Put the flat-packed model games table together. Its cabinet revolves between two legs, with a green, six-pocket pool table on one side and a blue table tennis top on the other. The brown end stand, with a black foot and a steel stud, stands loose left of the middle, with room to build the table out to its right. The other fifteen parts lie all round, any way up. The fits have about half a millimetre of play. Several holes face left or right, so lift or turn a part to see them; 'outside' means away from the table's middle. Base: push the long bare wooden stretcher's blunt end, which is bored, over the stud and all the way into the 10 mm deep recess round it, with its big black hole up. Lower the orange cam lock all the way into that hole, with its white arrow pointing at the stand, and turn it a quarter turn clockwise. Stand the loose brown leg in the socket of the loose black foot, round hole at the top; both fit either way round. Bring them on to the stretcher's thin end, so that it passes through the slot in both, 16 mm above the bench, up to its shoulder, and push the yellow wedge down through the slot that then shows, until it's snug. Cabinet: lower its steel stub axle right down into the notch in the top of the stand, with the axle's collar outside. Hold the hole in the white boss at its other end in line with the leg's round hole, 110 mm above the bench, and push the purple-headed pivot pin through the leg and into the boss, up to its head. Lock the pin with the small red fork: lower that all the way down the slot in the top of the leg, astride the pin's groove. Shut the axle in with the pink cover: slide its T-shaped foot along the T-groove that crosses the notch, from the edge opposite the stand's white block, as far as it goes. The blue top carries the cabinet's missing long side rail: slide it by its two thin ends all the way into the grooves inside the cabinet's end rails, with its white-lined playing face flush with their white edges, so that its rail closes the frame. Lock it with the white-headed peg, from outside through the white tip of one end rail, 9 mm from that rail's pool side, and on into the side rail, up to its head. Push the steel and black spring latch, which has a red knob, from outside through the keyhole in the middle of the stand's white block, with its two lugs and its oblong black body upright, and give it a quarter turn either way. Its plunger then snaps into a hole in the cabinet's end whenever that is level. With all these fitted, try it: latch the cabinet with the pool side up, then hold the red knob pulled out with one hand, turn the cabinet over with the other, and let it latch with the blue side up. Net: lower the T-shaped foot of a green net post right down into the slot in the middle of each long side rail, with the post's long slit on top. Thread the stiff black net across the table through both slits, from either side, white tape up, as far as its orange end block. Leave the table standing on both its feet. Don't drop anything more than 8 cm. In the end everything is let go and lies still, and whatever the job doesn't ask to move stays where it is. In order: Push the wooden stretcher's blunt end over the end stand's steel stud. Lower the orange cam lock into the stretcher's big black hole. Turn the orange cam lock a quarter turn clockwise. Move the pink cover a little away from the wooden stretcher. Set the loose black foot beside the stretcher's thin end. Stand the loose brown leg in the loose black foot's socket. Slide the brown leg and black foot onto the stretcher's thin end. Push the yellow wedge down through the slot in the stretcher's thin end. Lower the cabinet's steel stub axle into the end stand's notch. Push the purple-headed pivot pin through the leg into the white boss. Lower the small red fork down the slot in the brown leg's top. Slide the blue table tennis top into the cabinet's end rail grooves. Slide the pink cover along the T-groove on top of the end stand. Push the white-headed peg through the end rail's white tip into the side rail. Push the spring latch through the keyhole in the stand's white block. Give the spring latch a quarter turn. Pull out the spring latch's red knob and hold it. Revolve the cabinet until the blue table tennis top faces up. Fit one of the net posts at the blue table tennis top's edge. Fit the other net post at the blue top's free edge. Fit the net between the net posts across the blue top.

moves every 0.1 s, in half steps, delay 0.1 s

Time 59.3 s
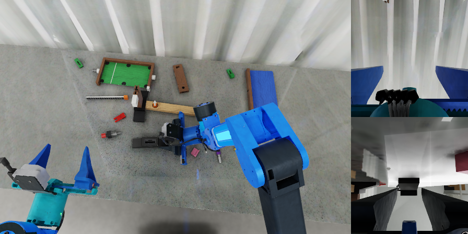C568 R484684302413549498502500400041 L440620282509509599401505509084

R486510505
R486510505
R486510505
R488508505
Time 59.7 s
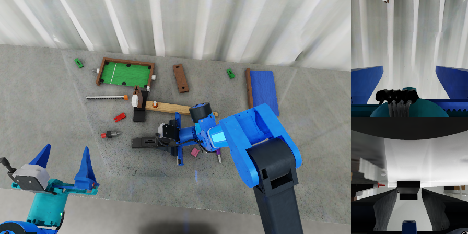C568 R482685302413549498502500400041 L440620282509509599401505509084

R492506504
R496504506
R500504504
R500502504
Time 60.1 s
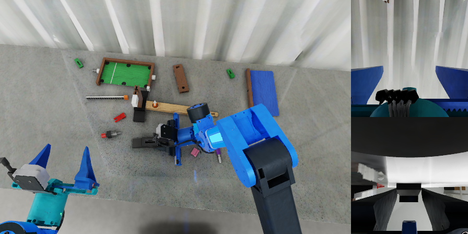C568 R481686302413549498502500400041 L440620282509509599401505509084

R500502504
R500504504
hold
hold
hold
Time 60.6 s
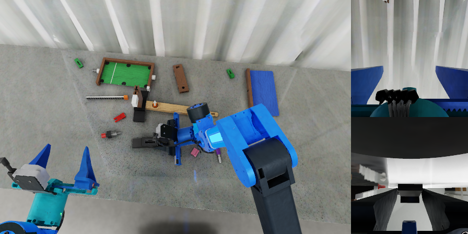C568 R481686303413549499501501400041 L440620282509509599401505509084

R500500500500500498477
R500500500500500498477
R500500500500500500487
R500500500500500500490
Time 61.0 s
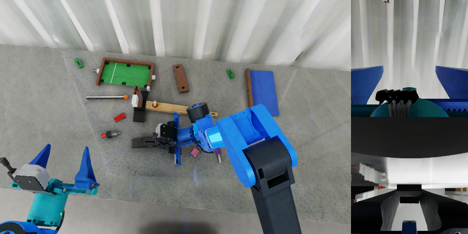C568 R481686303413550499501500400030 L440620282509509599401505509084

R500500500500500500490
R500500500500500500490
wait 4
R500480500
R500460500
R510434504500508496490
R520420509500514494490
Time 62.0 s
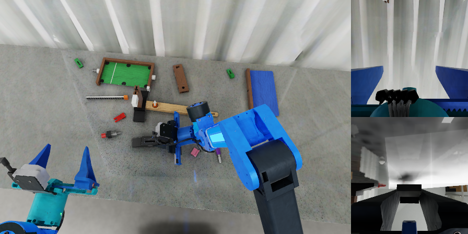C568 R481682303414551500500500400030 L440620282509509599401505509084

R553430522497538484490
R584446532495558476490
R600464542495574476490
R598472546499578480490
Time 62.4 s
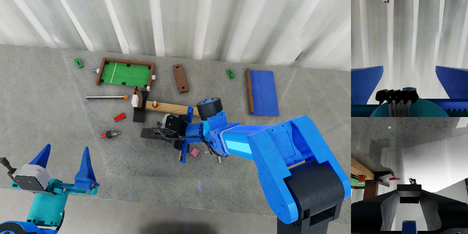C568 R494670307426563524469500405030 L440620282509509599401505509084

R596480546501580486490
R594484546506580492490
R594490548510582498490
R594492548514582501490
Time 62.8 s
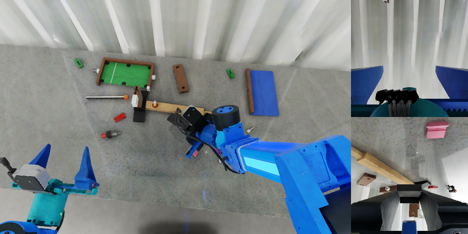C568 R510670312450570551432505427030 L440620282509509599401505509084

R592494548518582507490
R592498546523582511490
R590508542525578513490
R588512540527574515490
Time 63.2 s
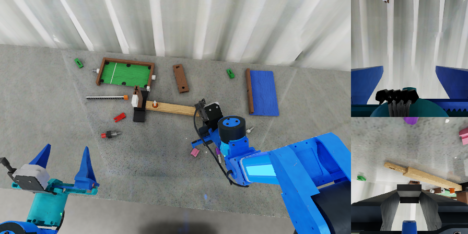C568 R529674319485563576404508475030 L440620282509509599401505509084

R574514535527560515490
R561516529525552515490
R541518524521536511490
R531520519518526509490
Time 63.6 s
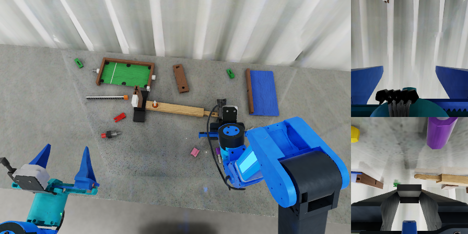C568 R539680322506555583400503505030 L440620282509509599401505509084

R517506513512514505490
R508492510508508504490
R504484510508504502490
R504486508506502502490
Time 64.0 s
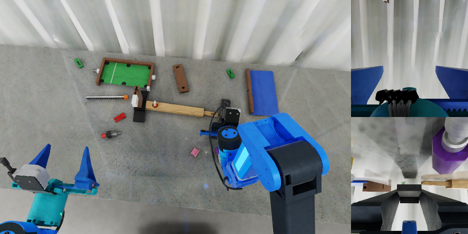C568 R541683324511552585401501512030 L440620282509509599401505509084

R504488506506502500490
R504490504
R504490504
R502494502
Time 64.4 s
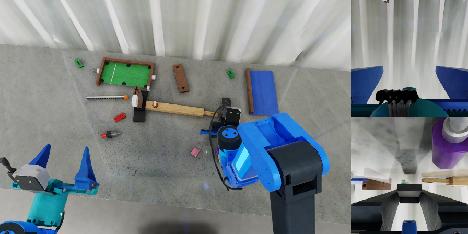C568 R542682324511551586401500513030 L440620282509509599401505509084

R502496502
hold
hold
hold
hold
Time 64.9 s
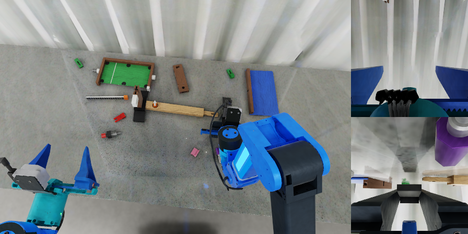C568 R542681324512550586401500513030 L440620282509509599401505509084

hold
R500508500500502500490
R500516498500504502490
R502520498
R502520498
R498518500
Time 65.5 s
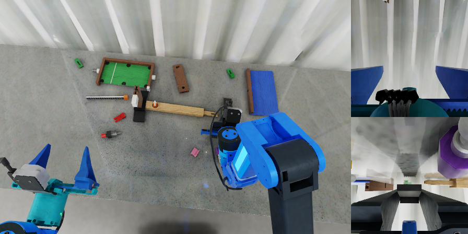C568 R543684324513550586401500515030 L440620282509509599401505509084

R498514500
R500512498
R500512500
R498512500
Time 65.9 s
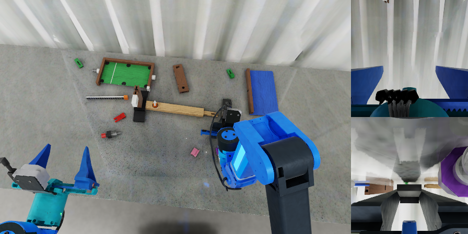C568 R543685325513549586401500515030 L440620282509509599401505509084

R500510498
R500506498
R500506498
R500506498
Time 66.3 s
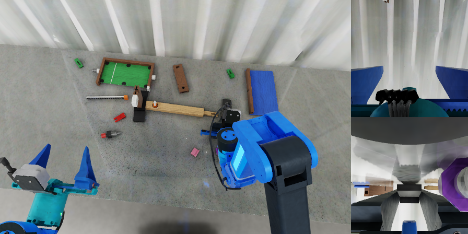C568 R543686325513549586401500515030 L440620282509509599401505509084

R500506498
R500506498
R498504498
hold
hold
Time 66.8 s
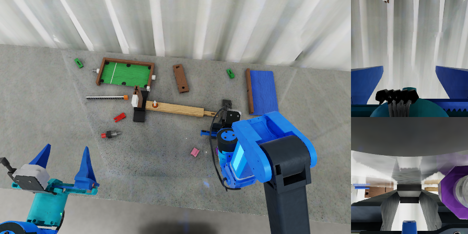C568 R543686324513550586401499516030 L440620282509509599401505509084

R500502500500500498514
R500502500500502498509
R500500500500500500505
hold
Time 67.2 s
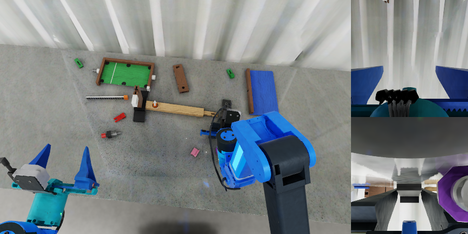C568 R543686325514549586401500516039 L440620282509509599401505509084

hold
hold
hold
hold
hold
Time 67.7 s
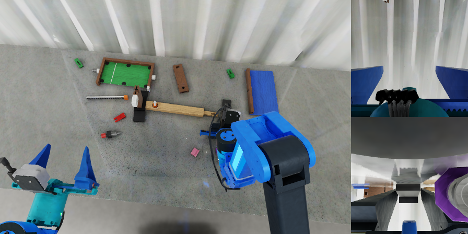C568 R542686325513549586401500515038 L440620282509509599401505509084

hold
R498484490500500500509
R497470480500500500509
R491448488500500500506
R486436499496498498500
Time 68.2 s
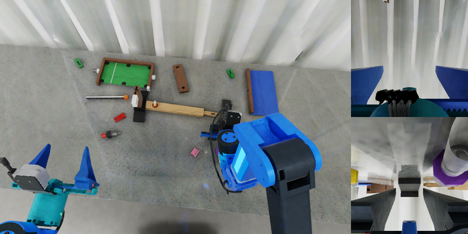C568 R542681322513550586401500515047 L440620282509509599401505509084

R471452523488494499500
R458478540480490497500
R448496546476486497500
R465500528482490499500
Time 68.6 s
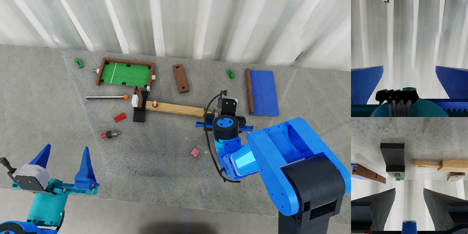C568 R534674330508557582400501509047 L440620282509509599401505509084

R467502527482490499500
R458500542480488497500
R444494554478484499500
R459506530482488497500
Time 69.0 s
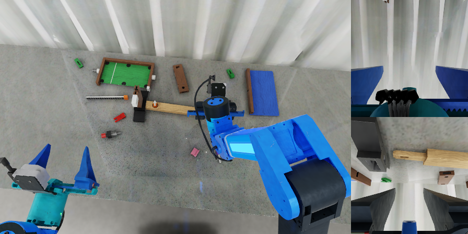C568 R528673337503564577400501503047 L440620282509509599401505509084

R463512526480488497500
R456510540478486497500
R446504552476484497500
R463506530482488497500
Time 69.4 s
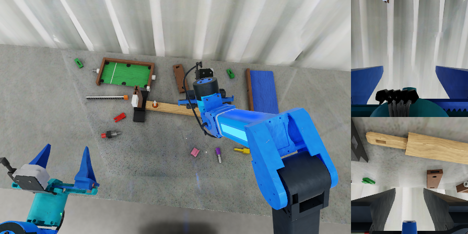C568 R518672347497573568400502494047 L440620282509509599401505509084

R463514524480488497500
R458514536478486497500
R454508540480486497500
R471510519484490497500
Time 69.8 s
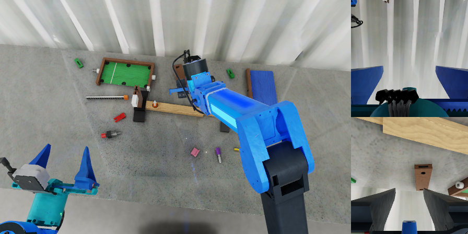C568 R512674354494579561401501488047 L440620282509509599401505509084

R478516511486492497500
R479516517488492499500
R477512519490492498500
R481512513490494498500
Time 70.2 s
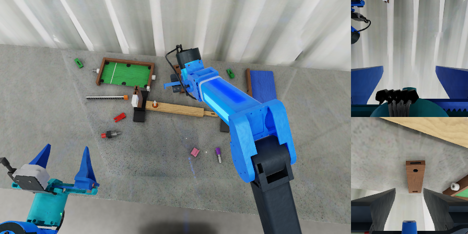C568 R507675358491584553402501482047 L440620282509509599401505509084

R486510507492496498500
R492512502496496498500
R494516502
R492518504498498500500
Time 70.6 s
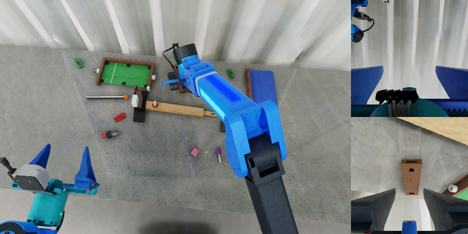C568 R506677359491586551402501481047 L440620282509509599401505509084

R490516506
R492514504498498500500
R494510502
R496506500
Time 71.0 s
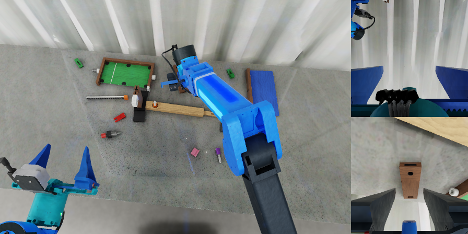C568 R505680360490586550402500480047 L440620282509509599401505509084

R496502502
R496502502
R496502500
R496504500
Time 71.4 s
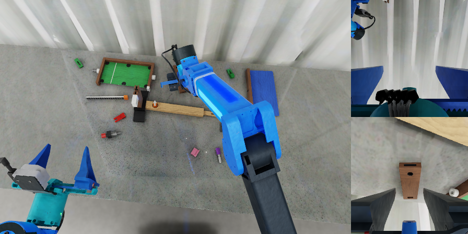C568 R505680360490586550402500480047 L440620282509509599401505509084

R496502500
hold
hold
hold
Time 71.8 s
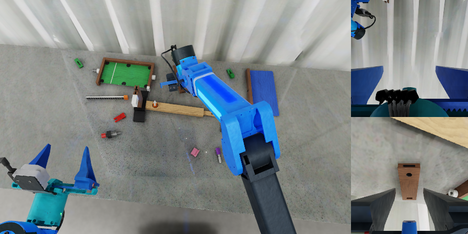C568 R504680360490586549402500480047 L440620282509509599401505509084

hold
R500510504
R498518508
R498522510
R500518508
R500514508
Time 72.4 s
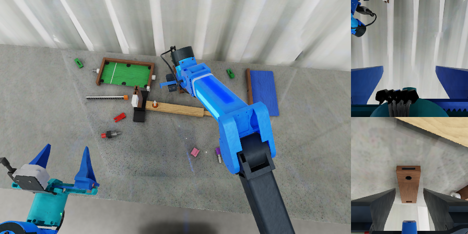C568 R504683362490586549402500480047 L440620282509509599401505509084

R500512508
R500512508
R500512508
R502512508
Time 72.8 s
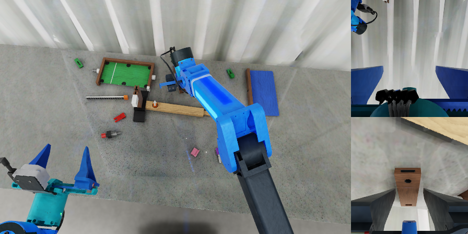C568 R503686363490586550402500479047 L440620282509509599401505509084

R502506504
hold
hold
hold
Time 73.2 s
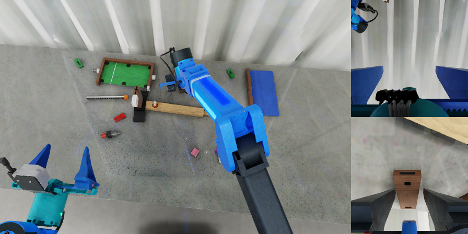C568 R503687363490586549402500479047 L440620282509509599401505509084

hold
R502500502500498500477
R502500500500498500477
R500500500500500500487
R502502500500500500490
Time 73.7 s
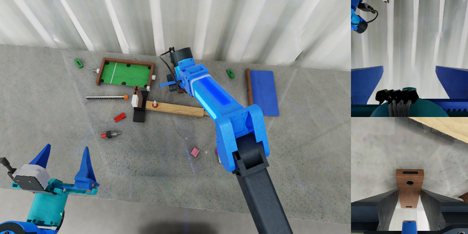C568 R503687364489586549402500478036 L440620282509509599401505509084

R502502500500500500490
R500500500500500500490
R502502500
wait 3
R500480500
R502462500
R508438494494506504490
R510416492492510510490
R525422477477524527490
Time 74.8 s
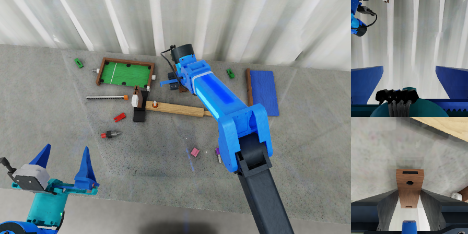C568 R504682362490588547402499480036 L440620282509509599401505509084

R538438464466536540490
R548458454456546546490
R548464450454550546490
R540466448454550546490
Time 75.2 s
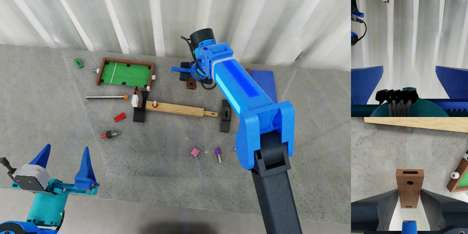C568 R513672357478592531403475506036 L440620282509509599401505509084

R538466450454550546490
R536466452454550544490
R536466452454550544490
R538466454454550542490
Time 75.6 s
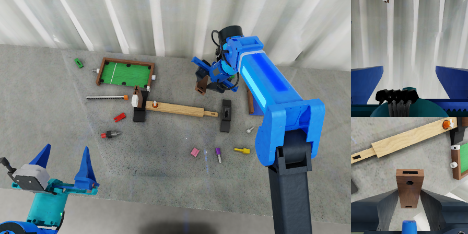C568 R523667347457590513425457550036 L440620282509509599401505509084

R538466456454550542490
R534466456452550542490
R532466457452550542490
R534468456450550542490
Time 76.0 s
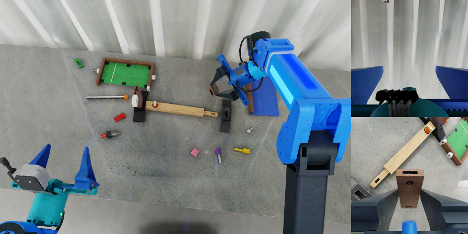C568 R531663339438579505458462582036 L440620282509509599401505509084

R534468458452550542490
R532470461452546542490
R530470465456544542490
R525476469462536536490
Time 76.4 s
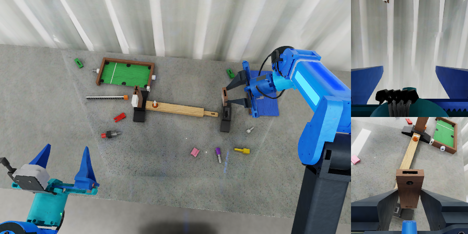C568 R538661333424564505489480597036 L440620282509509599401505509084

R519482475467530529490
R511494483477522521490
R504506490485514517490
R500502496492508510490
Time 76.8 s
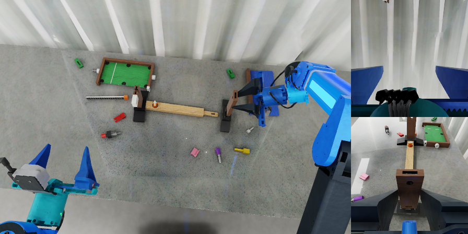C568 R543661329416553509509497600036 L440620282509509599401505509084

R496496498494504506490
R496494498494500504490
R496492498
R496492496
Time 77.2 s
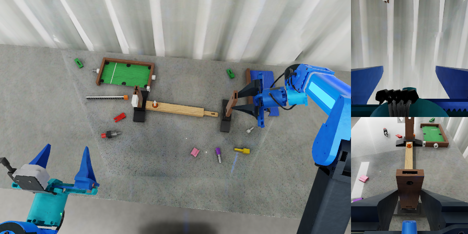C568 R543662329415551510511499599036 L440620282509509599401505509084

R496492496
R496494498
R496494500
R498496500
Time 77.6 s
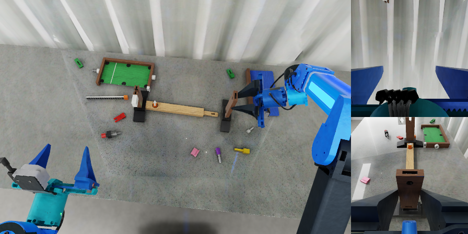C568 R543661328414550509511501599036 L440620282509509599401505509084

hold
hold
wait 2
R500502500502502500490
R502506502
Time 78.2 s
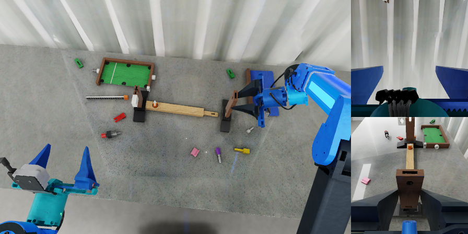C568 R543661328414550509511501599036 L440620282509509599401505509084

R502506502
R502506502502502500490
R502506502
hold
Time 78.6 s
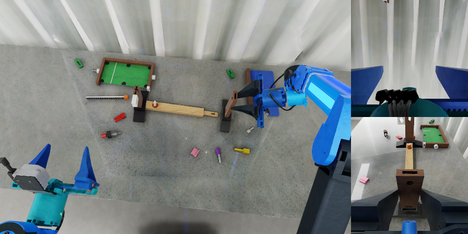C568 R543662328414550510512500599036 L440620282509509599401505509084

hold
hold
R502504500
R502506498
R502510498
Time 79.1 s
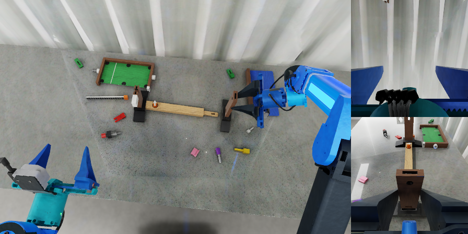C568 R543662329414550511512499599036 L440620282509509599401505509084

R500510500
R500512500500502500490
R500514498
R500510498
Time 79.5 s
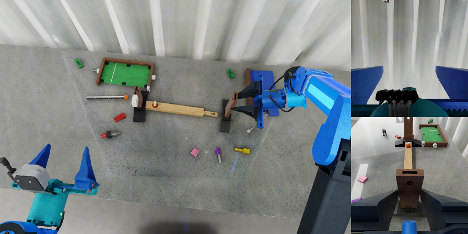C568 R543663329414549512513499599036 L440620282509509599401505509084

R502508500
R502506500
R502506500
R502506500
R502506500
